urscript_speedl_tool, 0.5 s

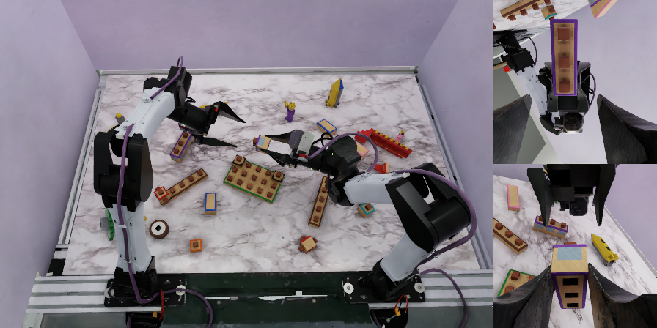R 54 762 497, -94 -9 33, 33 -40 85, 31. L -27 763 530, 83 55 -7, 34 -40 85, 65. Camera 944, 0 87 50, 100 0 0

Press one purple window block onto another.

speedl(in_tool([0.000, 0.000, 0.000, 0.00, 0.00, 0.00]), a=5) # right
rq_move(255) # right
speedl(in_tool([-0.010, -0.002, 0.042, 0.02, -0.03, -0.01]), a=5) # left
rq_move(61) # left
